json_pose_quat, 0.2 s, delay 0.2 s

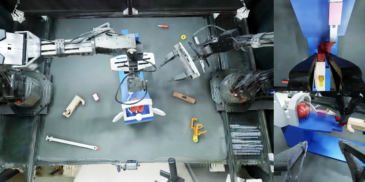R 43 -139 155, -42 88 -20, 89 44 6, 58. L 57 -12 153, -1 -2 -100, -11 99 -1, 14. Camera -198 -18 812, 25 -1 -97, -2 -100 1
{"right": {"position": [0.043, -0.139, 0.155], "rotation": [0.523, -0.392, -0.669, -0.353], "gripper": 0.058}, "left": {"position": [0.057, -0.012, 0.153], "rotation": [0.004, 0.057, -0.998, 0.008], "gripper": 0.014}}

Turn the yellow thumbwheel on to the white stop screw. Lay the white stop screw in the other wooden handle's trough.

{"right": {"position": [0.042, -0.138, 0.146], "rotation": [0.527, -0.403, -0.667, -0.340], "gripper": 0.060}, "left": {"position": [0.059, -0.014, 0.148], "rotation": [0.004, 0.062, -0.998, 0.010], "gripper": 0.000}}
